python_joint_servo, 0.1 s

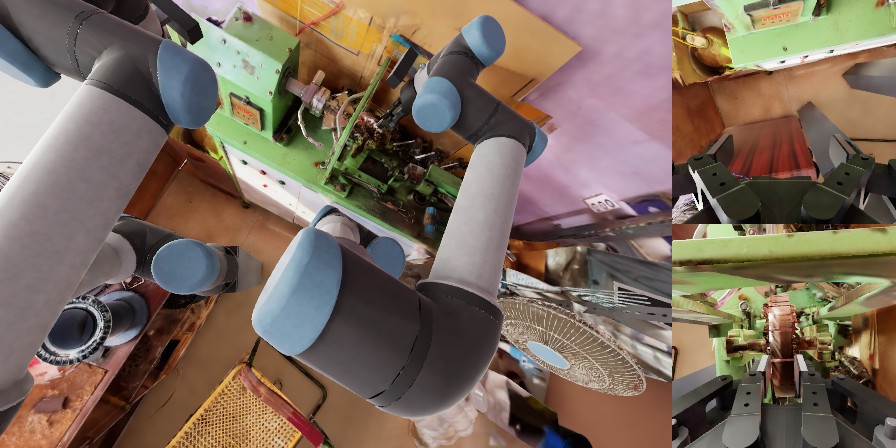R joints -213 -113 122 -98 -77 -91, 371 -246 260, 12 20 -97, 84 -54 -1, 22. L joints -203 -117 116 -90 -90 17, 332 234 318, 2 -2 -100, -65 -76 0, 85. Camera -33 26 828, 20 -21 -96, -4 -98 20
right.servo_j([-3.726, -1.970, 2.132, -1.717, -1.337, -1.584])
right.gripper.move(0.022)
left.servo_j([-3.544, -2.045, 2.018, -1.569, -1.577, 0.305])
left.gripper.move(0.085)

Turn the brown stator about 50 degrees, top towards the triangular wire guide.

right.servo_j([-3.694, -1.958, 2.119, -1.722, -1.368, -1.547])
